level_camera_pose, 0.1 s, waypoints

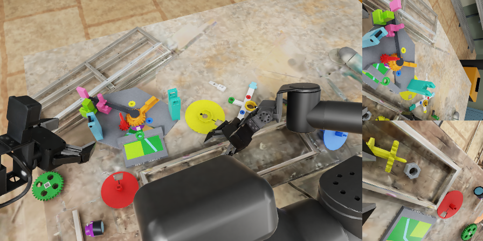R 106 779 366, -63 76 -17, -63 -38 68, 59. L -237 550 300, 43 57 70, 85 1 -53, 106. Camera 877, 0 86 52, 100 0 0
R526695341437576483437462568059 L441637325543557570585501447106

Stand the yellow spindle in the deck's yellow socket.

R532700341433567469441477577060 L441637325543558569585500447107
